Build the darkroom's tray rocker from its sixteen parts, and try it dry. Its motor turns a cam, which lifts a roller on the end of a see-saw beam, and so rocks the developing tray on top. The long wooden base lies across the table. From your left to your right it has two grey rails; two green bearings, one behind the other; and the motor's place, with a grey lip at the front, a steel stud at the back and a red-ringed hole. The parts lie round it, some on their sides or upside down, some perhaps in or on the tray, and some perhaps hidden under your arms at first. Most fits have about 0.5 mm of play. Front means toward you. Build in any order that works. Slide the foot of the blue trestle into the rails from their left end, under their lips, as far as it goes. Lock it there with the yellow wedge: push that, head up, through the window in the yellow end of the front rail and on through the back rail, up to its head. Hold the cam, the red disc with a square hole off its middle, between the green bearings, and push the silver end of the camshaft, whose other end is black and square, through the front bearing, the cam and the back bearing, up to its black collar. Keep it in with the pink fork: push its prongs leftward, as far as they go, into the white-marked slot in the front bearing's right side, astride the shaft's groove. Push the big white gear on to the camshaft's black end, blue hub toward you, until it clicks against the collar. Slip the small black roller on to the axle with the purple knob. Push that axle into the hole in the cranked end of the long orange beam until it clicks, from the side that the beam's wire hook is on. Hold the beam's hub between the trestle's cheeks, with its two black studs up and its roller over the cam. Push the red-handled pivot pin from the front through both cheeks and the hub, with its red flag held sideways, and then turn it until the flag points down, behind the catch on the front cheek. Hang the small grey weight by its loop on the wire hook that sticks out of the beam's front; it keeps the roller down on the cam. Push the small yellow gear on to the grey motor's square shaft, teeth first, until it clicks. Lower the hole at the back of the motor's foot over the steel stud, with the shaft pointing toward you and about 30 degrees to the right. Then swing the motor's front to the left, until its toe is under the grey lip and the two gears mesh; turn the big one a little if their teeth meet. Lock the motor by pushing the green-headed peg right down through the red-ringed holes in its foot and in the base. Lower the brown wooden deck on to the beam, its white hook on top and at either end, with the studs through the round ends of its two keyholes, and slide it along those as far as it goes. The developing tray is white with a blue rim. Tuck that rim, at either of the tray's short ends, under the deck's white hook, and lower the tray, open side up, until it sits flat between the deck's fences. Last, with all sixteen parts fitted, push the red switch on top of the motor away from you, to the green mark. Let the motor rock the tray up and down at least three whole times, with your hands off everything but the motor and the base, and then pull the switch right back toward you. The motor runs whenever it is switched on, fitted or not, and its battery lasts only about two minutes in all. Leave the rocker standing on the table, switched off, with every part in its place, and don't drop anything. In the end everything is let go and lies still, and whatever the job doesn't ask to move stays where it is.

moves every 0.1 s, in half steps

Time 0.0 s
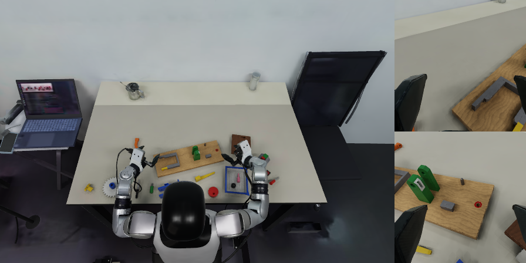C556 R540737388438541567577516562080e563723313 L452735385547524585587505451080e432735302

R479506484499486493500
R456510467499470487500
R439514455500458480500
R438516452499456478500
R439518451499456478500
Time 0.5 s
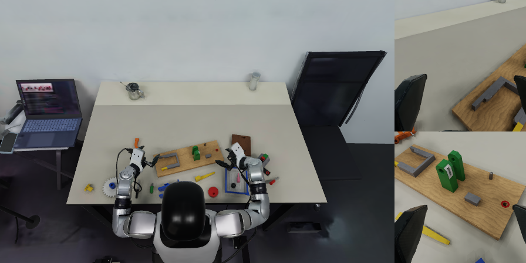C556 R532739381429547553564511576080e563722312 L452735385547524585587505451080e432735302

R439518451499458478500
R438514452501456478500
R438514452501456478500
R440516453501456478500
R441516451499458478500
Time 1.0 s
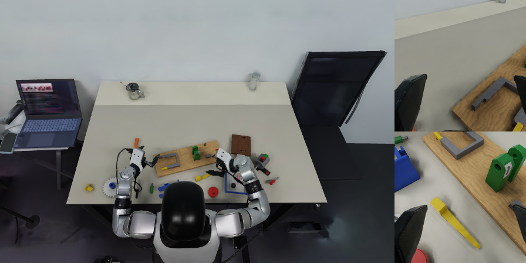C556 R517742370424559526534503594080e563720315 L452735385547524585587505451080e432735302

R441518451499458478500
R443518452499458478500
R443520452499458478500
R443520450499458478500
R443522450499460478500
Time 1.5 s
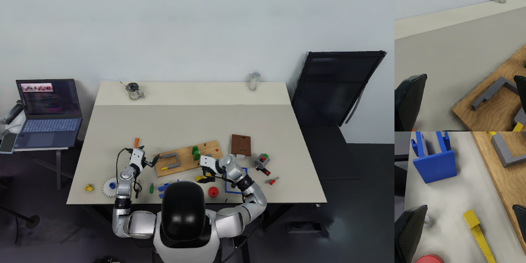C556 R503745359430571502502500600080e560718321 L452735385547524585587505451080e432735302

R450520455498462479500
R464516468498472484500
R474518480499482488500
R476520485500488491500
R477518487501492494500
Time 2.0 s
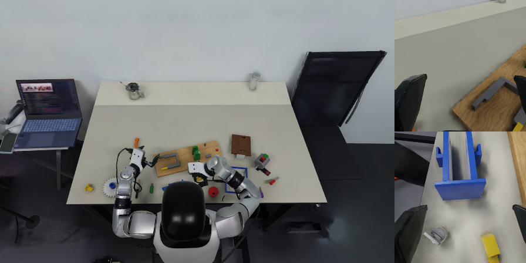C556 R495749352437577488483502599080e555718326 L452735385547524585587505451080e432735302

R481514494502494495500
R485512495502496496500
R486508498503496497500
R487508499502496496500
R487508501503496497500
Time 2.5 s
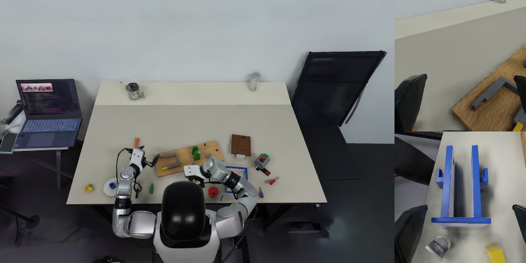C556 R492751350440579485478503598080e553719328 L452735385547524585587505451080e432735302

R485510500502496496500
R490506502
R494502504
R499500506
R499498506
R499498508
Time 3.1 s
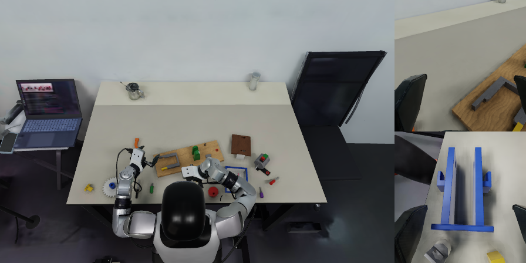C556 R491753349441579483477503597080e552719328 L452735385547524585587505451080e432735302

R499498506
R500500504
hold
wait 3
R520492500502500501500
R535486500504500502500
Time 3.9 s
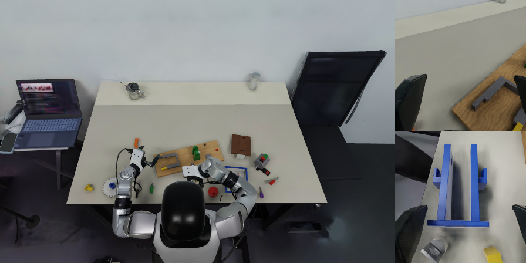C556 R493752351442580486478501598080e553719328 L452735385547524585587505451080e432735302

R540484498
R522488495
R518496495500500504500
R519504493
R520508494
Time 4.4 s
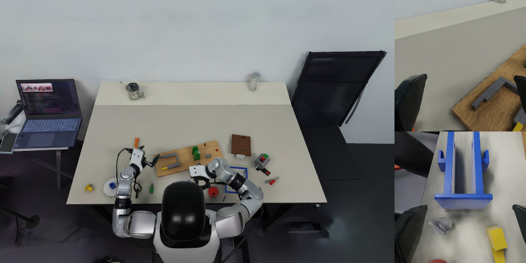C556 R499751350441580488479499598080e558718324 L452735385547524585587505451080e432735302

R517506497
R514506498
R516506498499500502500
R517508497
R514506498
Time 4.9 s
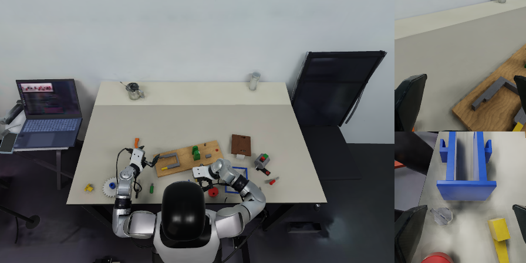C556 R502753351440579488478498598080e560718322 L452735385547524585587505451080e432735302

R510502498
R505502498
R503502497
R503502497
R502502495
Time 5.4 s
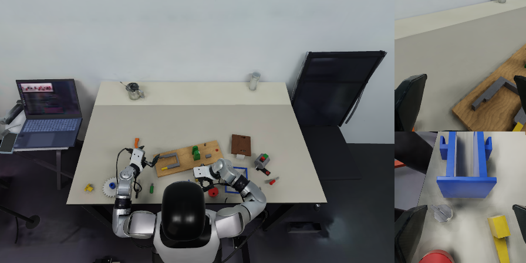C556 R503753351440579488478498598080e560718322 L452735385547524585587505451080e432735302

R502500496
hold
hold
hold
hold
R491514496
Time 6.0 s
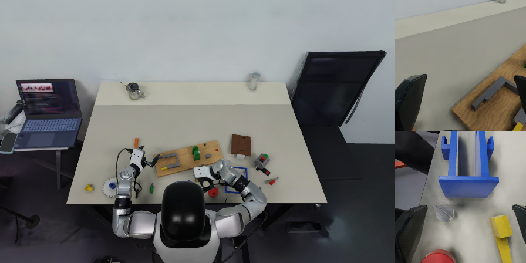C556 R503753350440579487478499598080e560718322 L452735385547524585587505451080e432735302

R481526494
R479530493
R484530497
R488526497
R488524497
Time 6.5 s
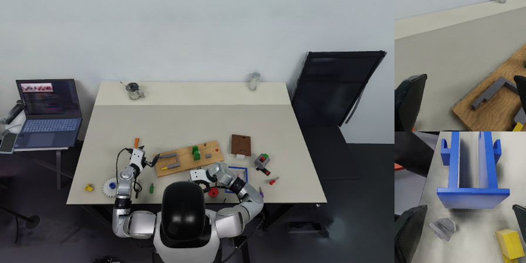C556 R499758349439578487478499598080e558721322 L452735385547524585587505451080e432735302

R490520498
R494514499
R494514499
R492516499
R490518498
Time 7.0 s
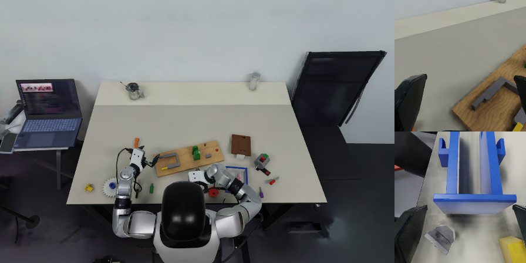C556 R497760348439578487478500598080e557722322 L452735385547524585587505451080e432735302

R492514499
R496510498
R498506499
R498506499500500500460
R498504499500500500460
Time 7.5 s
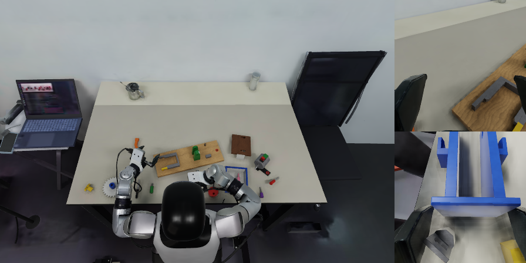C556 R497761348439579487479500598067e556723322 L452735385547524585587505451080e432735302

R498504499500500500460
R498504499500500500460
R498504499500500500460
R500504500500500500460
hold
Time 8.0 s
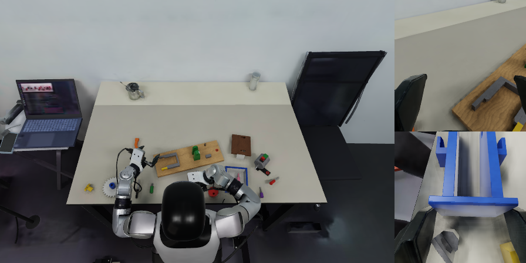C556 R496761348439578487478499598060e556723322 L452735385547524585587505451080e432735302

hold
hold
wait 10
R501472503499502502490
R500442504498504504490
R500422504499504508490
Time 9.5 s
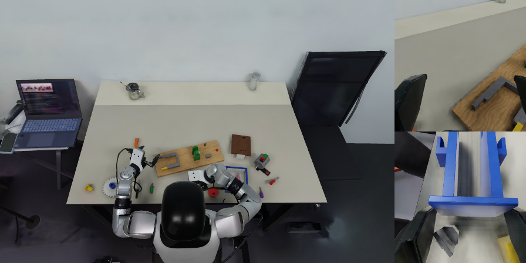C556 R497758349439578488480500598060e557722322 L452735385547524585587505451080e432735302

R492410514499506522490
R490408522499508532490
R491428520498508528490
R492428523499508530490
R494424524498510534490
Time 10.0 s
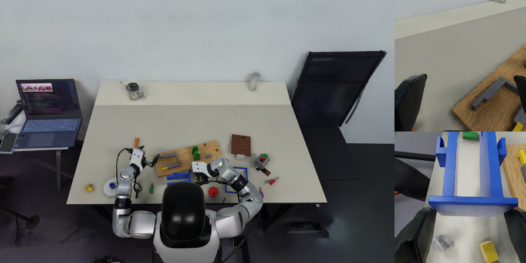C556 R495743353425566491487498599060e558720323 L452735385547524585587505451080e432735302

R495438520498508528490
R494430519499508530490
R492422523498510534490
R494436519498508528490
R495434520498510530490
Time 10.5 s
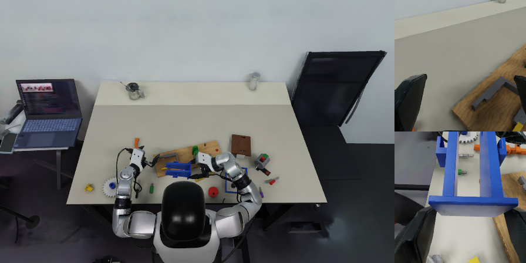C556 R494731357413549496495499600060e557721323 L452735385547524585587505451080e432735302

R496422524500510535490
R495434520500508529490
R497430521500510529490
R496420524500510533490
R496432518500508529490
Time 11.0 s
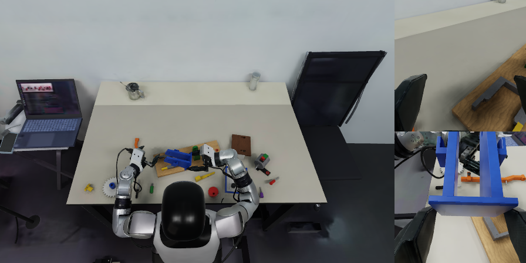C556 R493718362405530504504501600060e555721324 L452735385547524585587505451080e432735301

R500460509502504516490 L507480479508508510483
R500480500504500506490 L516458459515514520483
R499486497 L516454459517514521491
R498486495 L520448461521516522500
R498486495 L520450456522518525500
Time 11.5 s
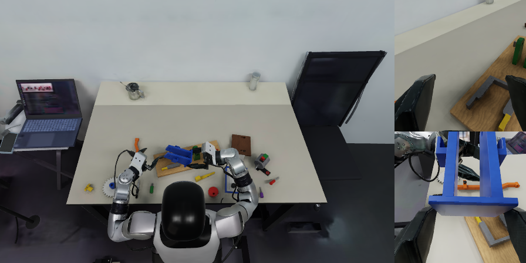C556 R493715363404526505506501600060e555721324 L455728377552522582580520444064e429733297

R497490497 L523444449527522532500
R498494499 L525440450529522533500
R500496500 L523444453528522535500
L522450457528522535500
L521454459528522535500
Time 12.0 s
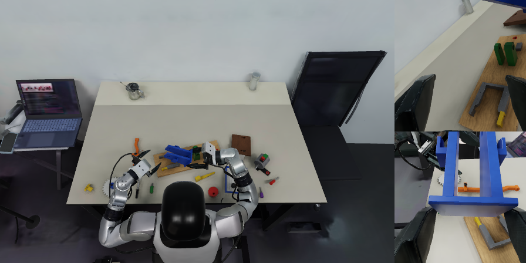C556 R493714363403525505505500600060e555721324 L461717366562520576561549438064e424728291

L520458461528522535500
L521460463528522535500
L519464467526520534500
L518468471526520534500
L517472472526520534500
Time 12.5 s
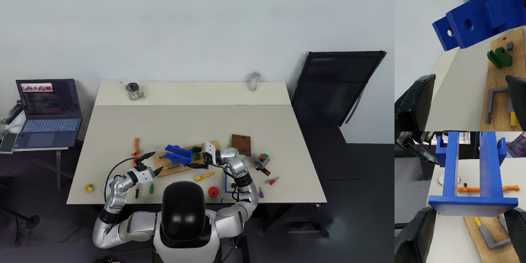C556 R493714363403525505505500600060e555721324 L467709358570521569535573442064e421724290

L518476475526520534500
L519478478526520534500
L517482481526520534500e483470508
L516484485526520534500e483468508
L516488490525520533500
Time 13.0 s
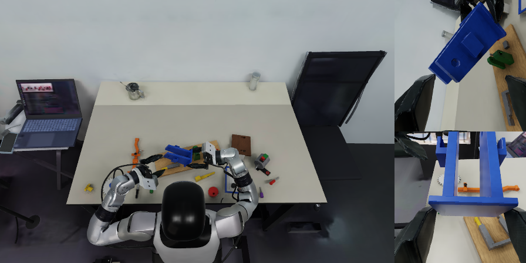C556 R493714363403525505505500600060e555721324 L472704353575526560505589455064e418719292

L514488493525520531500
L515496496525520533500
L516500498523520532500
L514504502523520532500
L514506504523520532500
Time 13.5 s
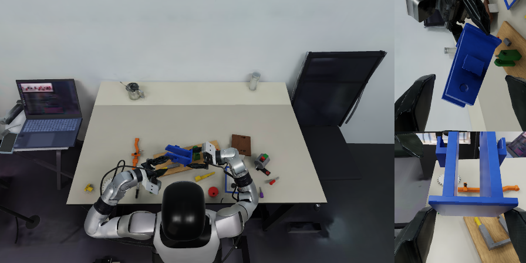C556 R493714363403525505505500600060e555721324 L477702350578533553476594477064e416714297

L511510509521518531500
L510512511520516529500
L506512511514510522500
L505512513511508518500
L504512515510508518500
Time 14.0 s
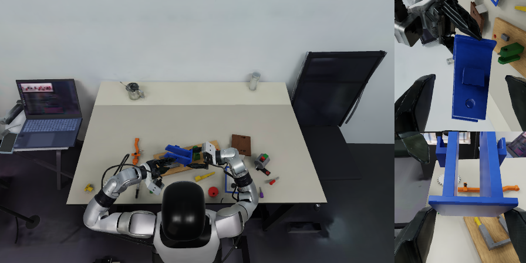C556 R493714363403525505505500600060e555721324 L481704351578541548456590495064e416709303

L503512517512508517500
L502512516509506513500
L499508513505502509500
L495502511
L493500510
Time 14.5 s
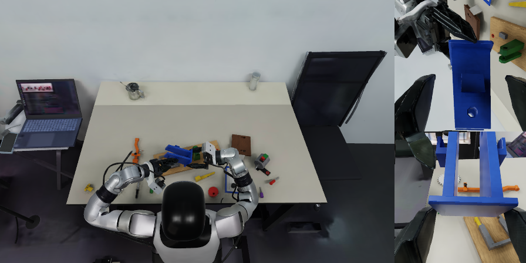C556 R493714363403525505505500600060e555721324 L482705352577544546450586502064e416708306

L491498509
L491498509
L491498509
L495498506
L496498505
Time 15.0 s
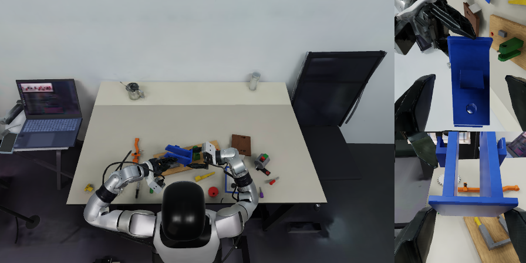C556 R493714363403525505505500600060e555721324 L482705353577544546449586501064e416707306

hold
hold
hold
hold
L508508510500502500500
L519514522502506501500
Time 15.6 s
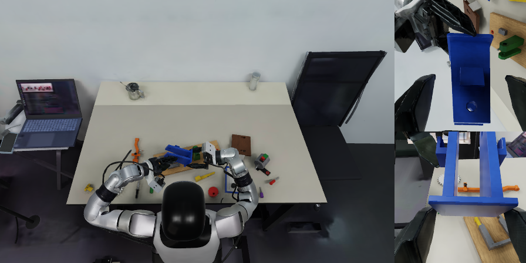C556 R493714363403525505505500600060e555721324 L481705354576544547449586501064e416707306

L525520527499506502500
L525524522
L519522515
L516516514
L515510511
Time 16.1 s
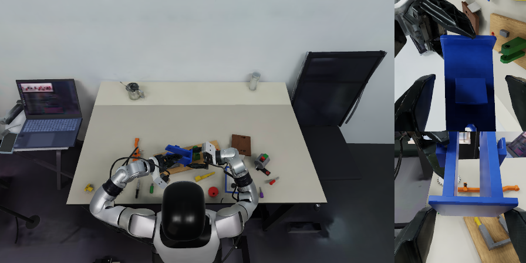C556 R493714363403525505505500600060e555721324 L486709358577545545448586503064e419709312

L516508509
L513508506500502500500
L515506507
L515506507
L514506504
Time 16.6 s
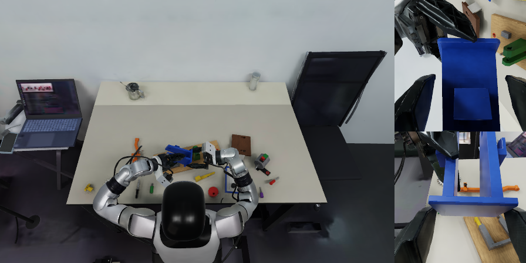C556 R493714363403525505505500600060e555721324 L488710360577545545448586503064e420710315

L508504501
L506498501
L504496500501502498460
L504496500501502498460
L503500499500502500460
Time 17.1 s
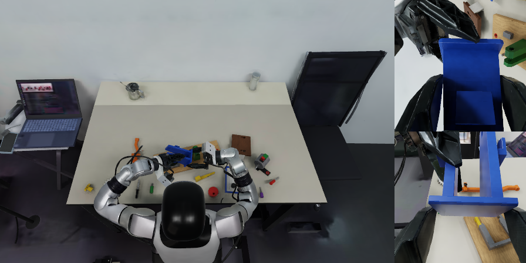C556 R493714363403525505505500600060e555721324 L489710360578544545449586503049e421711315

L503502499499500502460
L503502499499500502460
L501502498500500500460
hold
hold
